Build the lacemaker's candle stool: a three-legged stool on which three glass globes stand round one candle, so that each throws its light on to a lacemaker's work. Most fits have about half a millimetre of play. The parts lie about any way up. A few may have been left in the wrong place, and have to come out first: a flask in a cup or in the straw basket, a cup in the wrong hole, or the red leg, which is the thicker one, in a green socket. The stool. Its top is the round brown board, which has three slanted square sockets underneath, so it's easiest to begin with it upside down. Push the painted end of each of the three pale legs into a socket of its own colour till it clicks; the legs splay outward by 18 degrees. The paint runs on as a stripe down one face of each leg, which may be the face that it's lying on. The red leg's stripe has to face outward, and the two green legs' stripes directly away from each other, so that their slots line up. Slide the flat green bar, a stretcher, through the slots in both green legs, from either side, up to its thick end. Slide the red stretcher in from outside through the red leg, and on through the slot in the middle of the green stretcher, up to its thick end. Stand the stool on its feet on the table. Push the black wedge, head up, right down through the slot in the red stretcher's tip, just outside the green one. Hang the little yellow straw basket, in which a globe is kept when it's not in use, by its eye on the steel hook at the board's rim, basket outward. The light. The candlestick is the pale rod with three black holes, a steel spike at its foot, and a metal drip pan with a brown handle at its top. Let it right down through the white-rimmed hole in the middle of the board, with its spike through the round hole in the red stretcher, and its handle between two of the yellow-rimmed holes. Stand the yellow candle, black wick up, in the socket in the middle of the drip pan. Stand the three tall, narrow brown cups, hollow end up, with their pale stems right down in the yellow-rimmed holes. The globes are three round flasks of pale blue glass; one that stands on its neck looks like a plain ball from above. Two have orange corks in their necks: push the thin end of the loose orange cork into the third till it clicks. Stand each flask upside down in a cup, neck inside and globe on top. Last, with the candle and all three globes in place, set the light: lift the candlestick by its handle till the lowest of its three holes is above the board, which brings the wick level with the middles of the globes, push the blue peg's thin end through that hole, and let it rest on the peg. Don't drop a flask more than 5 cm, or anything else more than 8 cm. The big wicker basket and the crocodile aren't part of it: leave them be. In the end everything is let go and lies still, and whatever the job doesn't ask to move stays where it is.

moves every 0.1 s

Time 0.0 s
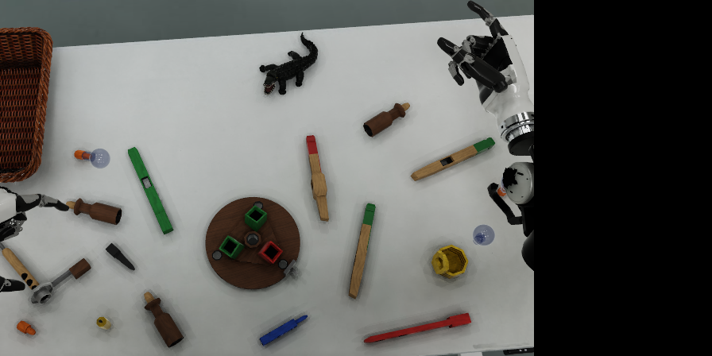C568 R560673375442436551549523584093e581659264 L425679298565570471547493588093e377610227

R497504496496501506500
R493507492492502511500
R487514485487504519487
R484518480483505526487
R481521476481505528487
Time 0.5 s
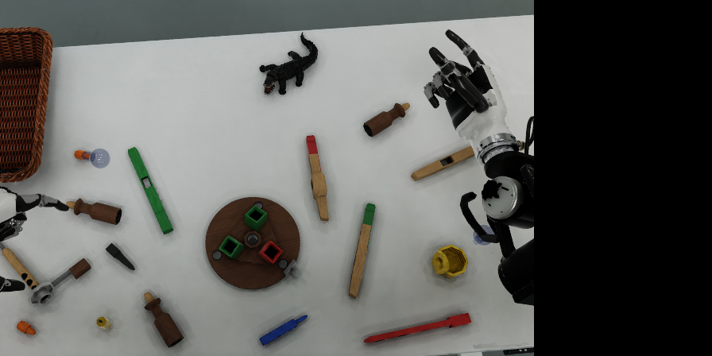C568 R555678370468435569541555572080e579666255 L425679298565570471547493588093e377610227

R481520476481505528492
R480519477481505529488
R481519477481506529491
R481519477481506529488
R480519478481505529492e489507484
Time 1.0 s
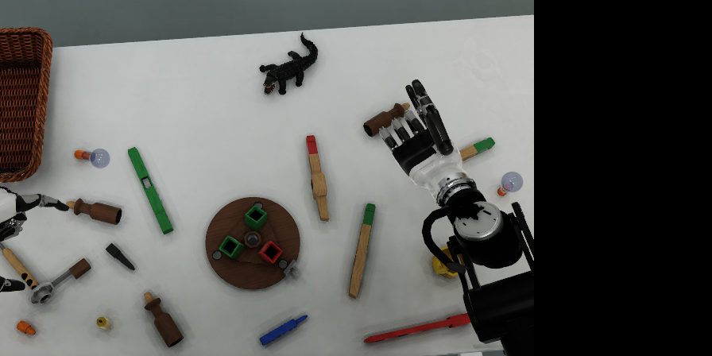C568 R546688358507457590507590542057e571673243 L425679298565570471547493588093e377610227

R480518478481505529489e491505487
R482518478481505528491
R482518479481506529488
R481518479481506529492
R481518478481506529493e510499494
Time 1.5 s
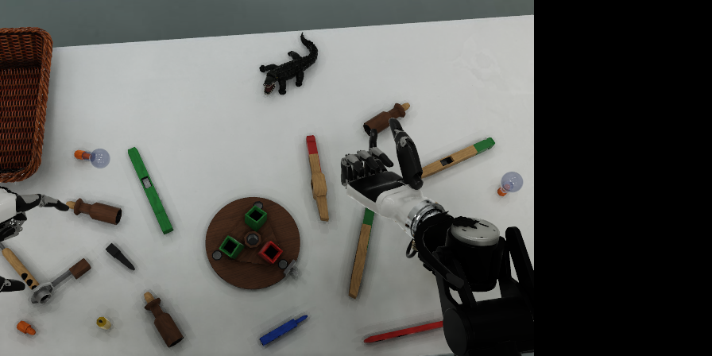C568 R536698347528501596458590511037e564675237 L425679298565570471547493588093e377610227

R483518478481506528495e530495499
R486523476478506528500e527495499
R485525475476506531500e516497496
R483523475477506531500
R486522477480506527500
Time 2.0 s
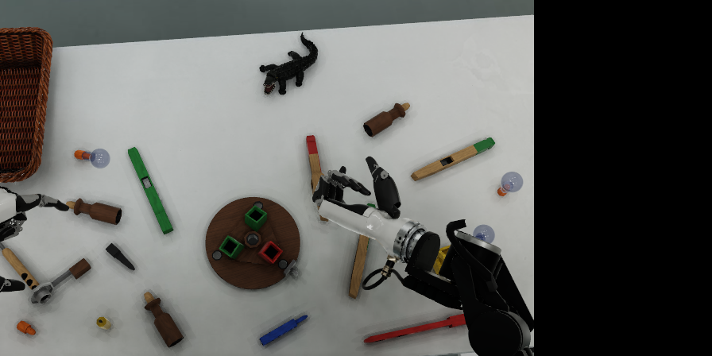C568 R527707336523551583417555490034e571674235 L425679298565570471547493588093e377610227

R485521478481506527500
R485521479480506527500e505499496
R485520479480505527500e507499498
R487521480482505525500
R490517484486504520500
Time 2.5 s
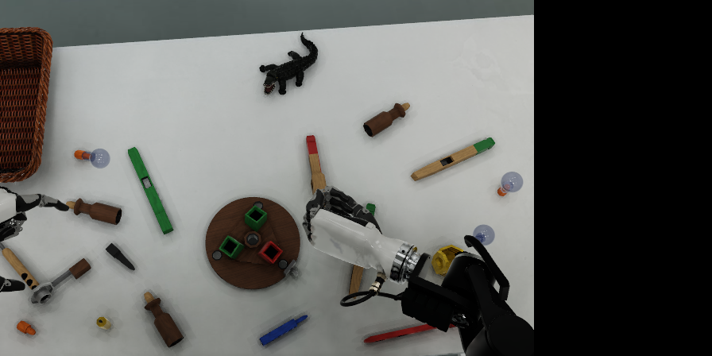C568 R518716325496581559401504488034e572674233 L425679298565570471547493588093e377610227

R492513488489503515500e507498501
R498507494495501506500
R501503499
hold
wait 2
R500506504
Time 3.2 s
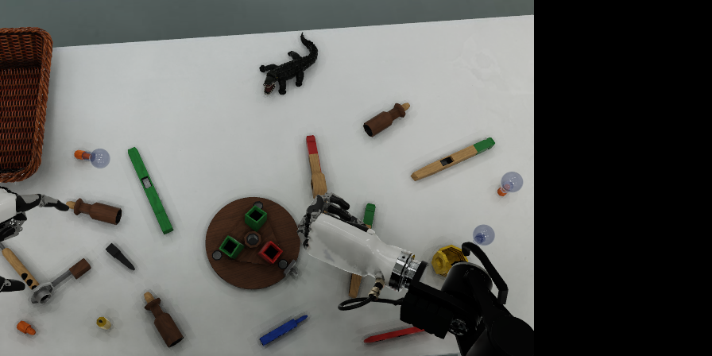C568 R517719323490584553401494490034e573674234 L425679298565570471547493588093e377610227

R500511507
R499513508
R499511508501500501500e507495518
R500510507e508495517
R502508506
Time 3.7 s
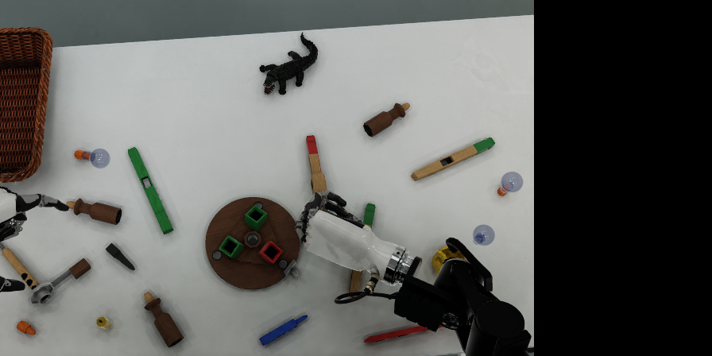C568 R516725327489583554401493490034e575672241 L425679298565570471547493588093e377610227

R501506505
R499505504
R498505503e506494514
R498504503e509493515
R503504504500499498484
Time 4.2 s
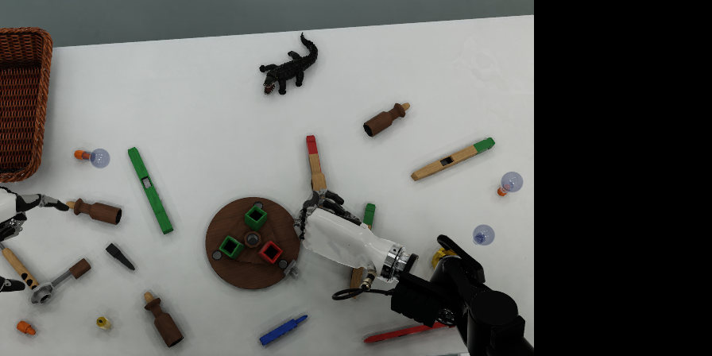C568 R516728329489584554401493490028e576671246 L425679298565570471547493588093e377610227

R500502503500500499484
R499501502500500500490
R498500501500500501495e506495509
R498500500500500500489e507495508
R502500501501499499491
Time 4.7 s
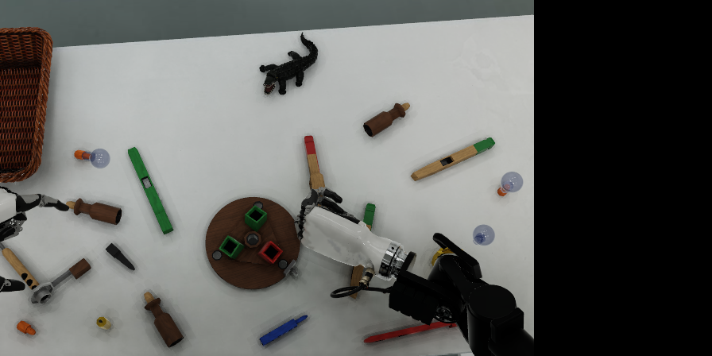C568 R515728329489584554401493490013e577669248 L425679298565570471547493588093e377610227

R501499501500500500491
R501500501500500500491
hold
hold
hold
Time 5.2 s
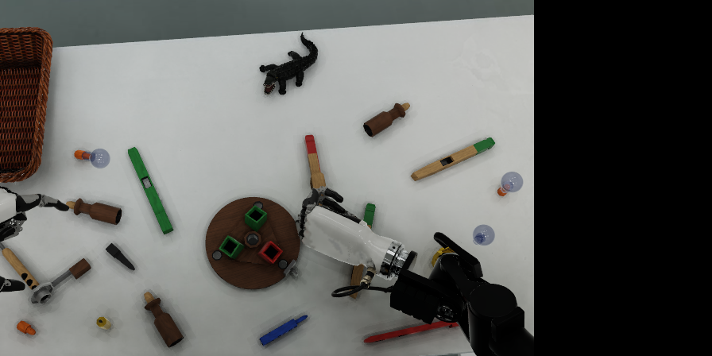C568 R515728329489583554401493490013e578669249 L425679298565570471547493588093e377610227

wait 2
R500492500
R500485500
R500476499504499495491
R499471498508497490491
R496471497514494484491e519491499
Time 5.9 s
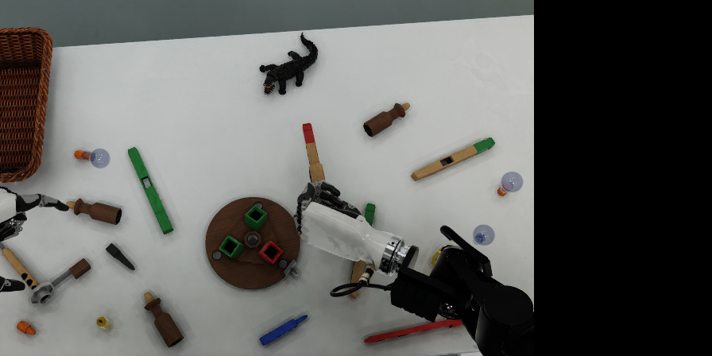C568 R514718329496579561401505487013e583668246 L425679298565570471547493588093e377610227

R495475497519492478491e517490503
R494475497522491476491
R493475497522491476491
R492477496523492477491
R492478497525492478491
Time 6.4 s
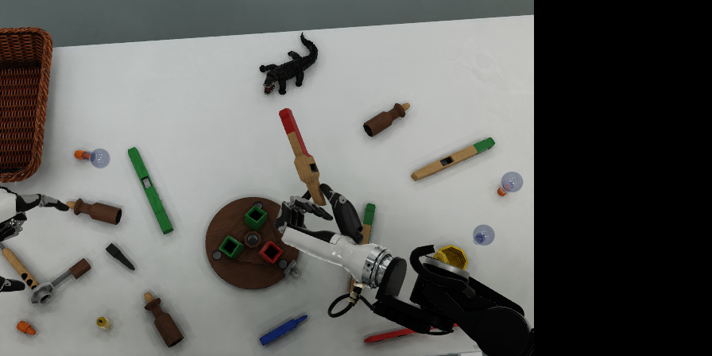C568 R511706328513544589417554485013e588664248 L425679298565570471547493588093e377610227

R492480496525493479491
R493480497525493479491
R492482496526493480491
R493482497527493481491
R493484497527493481491
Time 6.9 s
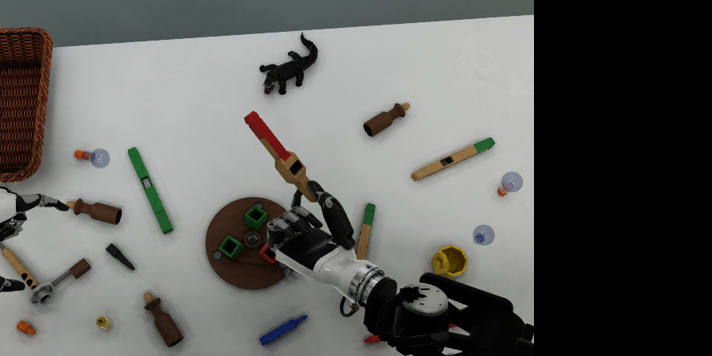C568 R507696326507491599445583511013e589663251 L425679298565570471547493588093e377610227

R494485498528494482491
R494486498528493483491e497501503
R493486497528493483491
R494488498528493484491
R493488498528492484491
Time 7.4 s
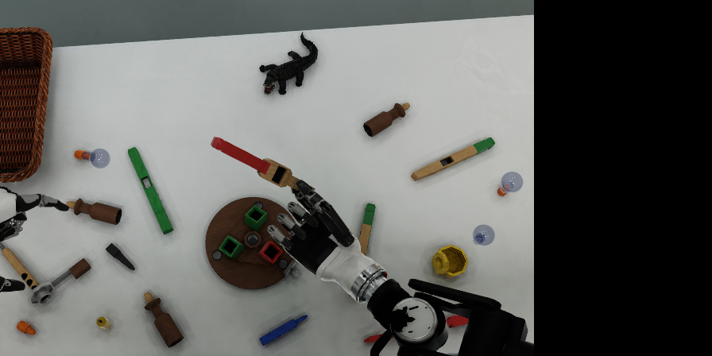C568 R504688324482442580468580551013e587662254 L425679298565570471547493588093e377610227

R494488499529492484491
R494488499529492485491
R494488499529491485491e495499507
R493488499529490485491e496499506
R495491500528491486491
